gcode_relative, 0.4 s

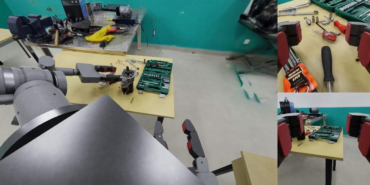R 381 113 206, 66 75 3, 75 -66 -1, 106. L 521 693 65, 88 -20 -44, -24 -97 -4, 106. Base. Head 46 48. Camera 118 44 675, 47 48 -75, 71 -70 0

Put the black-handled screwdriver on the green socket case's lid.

T1 G91 G1 X0.0 Y0.0 Z0.0 A0.0 B0.0 C0.0 S105.4
T2 G91 G1 X-3.7 Y2.8 Z-7.6 A0.1 B-0.2 C-0.1 S96.8
